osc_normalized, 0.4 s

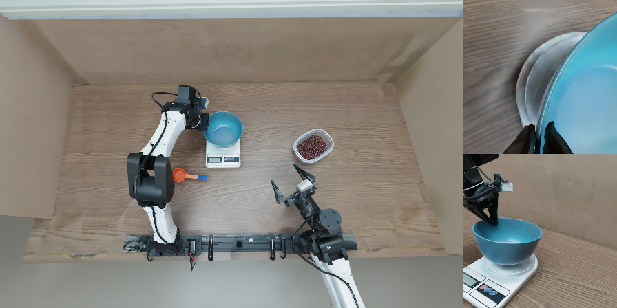R 216 -145 226, 85 53 2, 52 -84 12, 91. L 470 141 118, 30 -29 -91, -23 -95 23, 5. Camera 38 26 912, 35 1 -94, -2 -100 -1

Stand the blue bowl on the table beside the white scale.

[0.000, 0.000, 0.000, 0.000, 0.000, 0.000, -1.00, 0.000, 0.004, 0.001, 0.004, -0.001, 0.000, 1.00]
